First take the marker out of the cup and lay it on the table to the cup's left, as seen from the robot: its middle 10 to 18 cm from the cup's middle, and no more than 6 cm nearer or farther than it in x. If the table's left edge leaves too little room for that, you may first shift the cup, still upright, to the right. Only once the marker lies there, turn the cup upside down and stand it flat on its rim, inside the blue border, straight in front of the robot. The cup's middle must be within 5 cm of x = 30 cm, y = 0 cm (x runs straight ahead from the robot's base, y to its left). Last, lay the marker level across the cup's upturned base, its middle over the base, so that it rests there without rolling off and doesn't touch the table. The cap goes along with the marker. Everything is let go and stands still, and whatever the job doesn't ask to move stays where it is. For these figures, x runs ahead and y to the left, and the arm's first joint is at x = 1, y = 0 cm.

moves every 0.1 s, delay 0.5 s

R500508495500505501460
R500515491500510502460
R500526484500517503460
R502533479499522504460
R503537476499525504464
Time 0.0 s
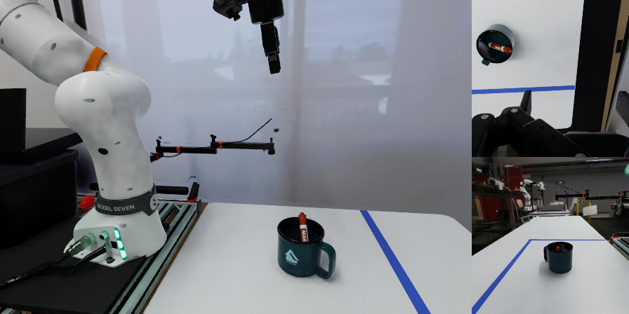C518 R525502416519598504519492598087e394443389

R504539475499526504474
R504539475499526503484
R504539476500527503494
R504539477500527502500
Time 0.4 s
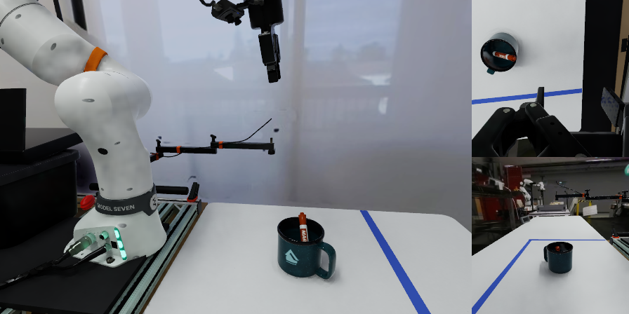C518 R524508413515599503531493595053e395443391

R503539478501527502500
R503539478501527502500
R503539478501527502500
R504539478502528502500
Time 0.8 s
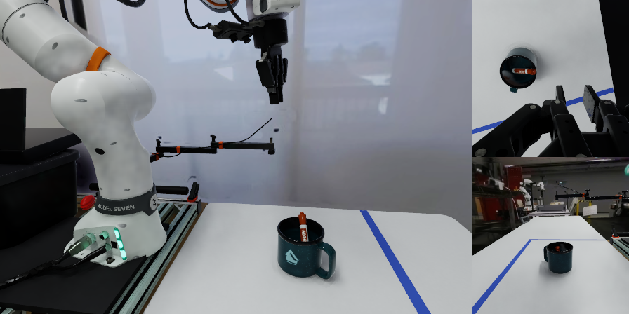C518 R524518406511599498552496585026e397442395

R504539478502528502500
R506539478502528502500
R508539477502527501500
R512539477502527501500
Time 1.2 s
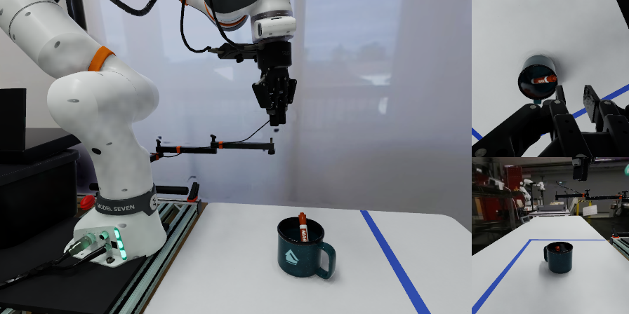C518 R524532398506600496575498566026e402440400

R515539477502527501500
R519537478503526501500
R521534480503524501500
R520528483503520501500
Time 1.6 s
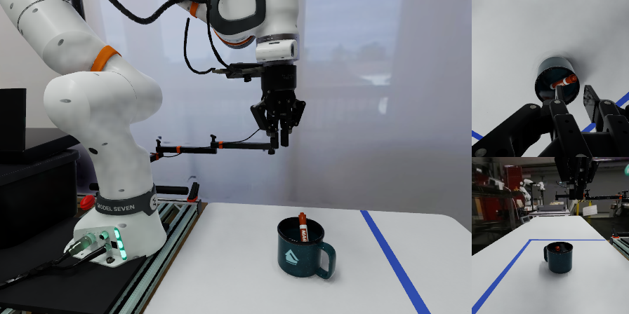C518 R525543391503600495590500544026e410437402

R521522487503516500500
R521515490503513500500
R519511492502511500500
R517509493501509500500
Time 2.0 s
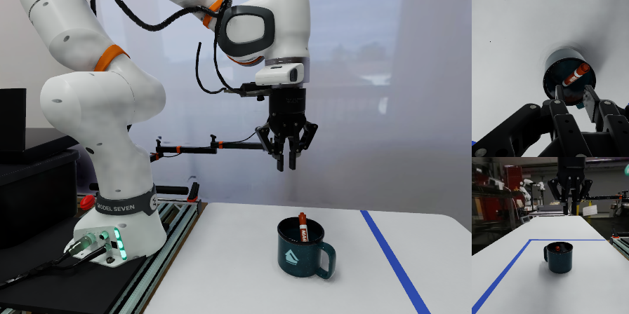C518 R527552385501600496597500522026e420434403

R515507493500507500500
R514506493500506500500
R513506492500506500500
R513506492500505500500
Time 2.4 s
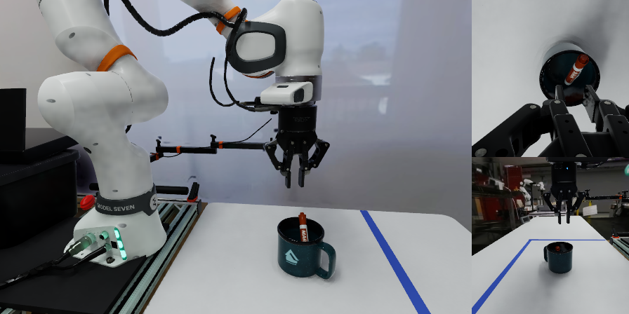C518 R532560380500600499600500505026e432431400

R511505492500505500500
R510503494499503500500
R508502496
R507500497
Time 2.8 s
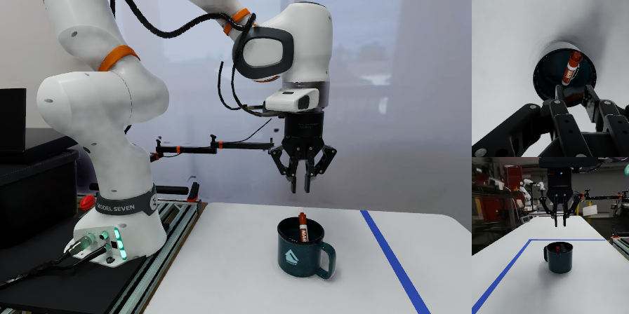C518 R534562379500600500600500499026e437431398

R506499497
R506499496
R505499497
R503500498
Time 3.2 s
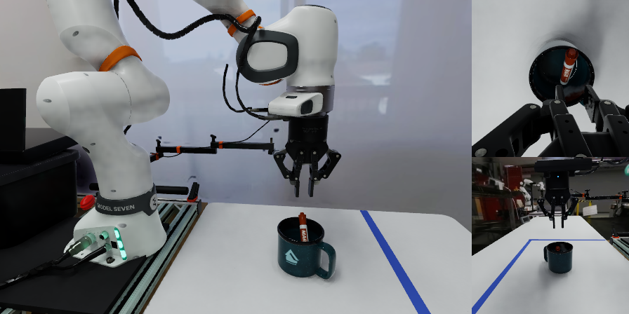C518 R535563378500600501600501495026e440430396

R502501499
hold
hold
hold
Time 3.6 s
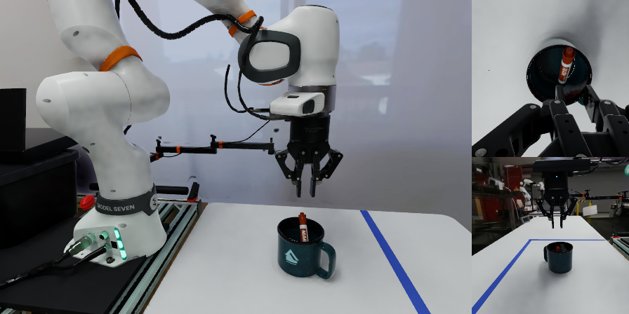C518 R536563378500600500600500495026e441430396

hold
hold
R499512501
R498524501500498500500
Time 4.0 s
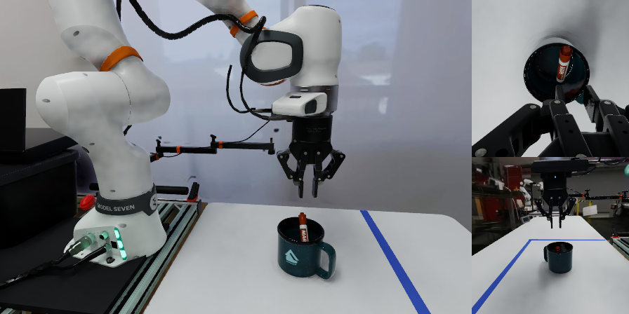C518 R537563377500600500600500495026e441430396

R496539502
R494549501
R495541501
R496540502
R498538501
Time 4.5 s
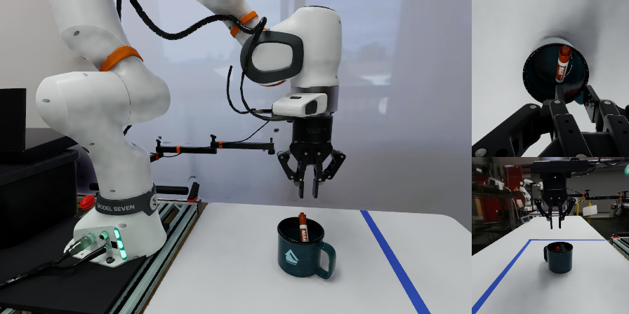C518 R538565378500600499600500495026e444430394

R497535501
R496533502
R496525502
R497518501
